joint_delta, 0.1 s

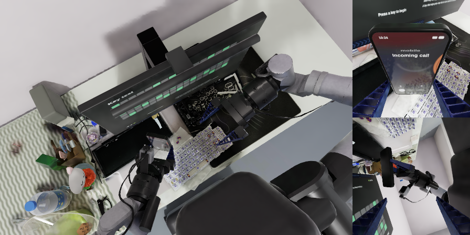R joints -24 -88 43 -104 -162 65 -5, 247 -160 262, -11 92 -38, -96 1 30, 96. L joints -31 58 -70 -134 -11 42 18, 309 -1 138, 57 -65 -50, -66 -73 18, 77. Camera 193 6 1014, 20 -12 -97, -52 -85 0

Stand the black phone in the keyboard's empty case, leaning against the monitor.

R501498499501499496499500 L543443517504448607489459
